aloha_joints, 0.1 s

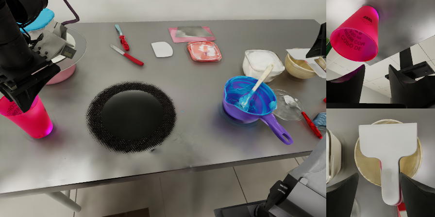R joints -47 141 138 -52 -29 -34, 446 -693 129, 71 -4 -71, -6 -100 -1, 69. L joints -23 104 98 -82 -5 20, 292 214 169, 6 7 -100, -69 -72 -9, 40. Camera -15 -19 502, 59 -16 -79, -17 -98 8
[-0.410, 1.809, 1.709, -1.439, -0.088, 0.352, 0.46, -0.822, 2.462, 2.417, -0.903, -0.514, -0.592, 0.79]

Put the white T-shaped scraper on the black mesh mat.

[-0.410, 1.809, 1.709, -1.439, -0.088, 0.352, 0.45, -0.837, 2.474, 2.395, -0.838, -0.551, -0.593, 0.78]
